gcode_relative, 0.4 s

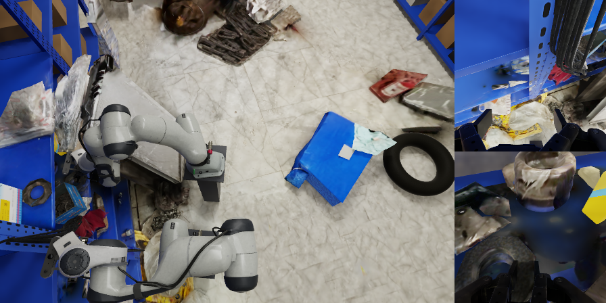R 672 -120 41, 65 5 -76, 7 -100 0, 26. L 345 299 380, 45 -1 -89, 0 -100 2, 87. Camera -212 270 1443, 3 -39 -92, -100 -8 0

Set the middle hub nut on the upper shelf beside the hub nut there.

T1 G91 G1 X-0.2 Y-0.3 Z3.7 A0.0 B0.0 C0.0 S0.0
T2 G91 G1 X0.0 Y0.0 Z0.0 A0.0 B0.0 C0.0 S87.5
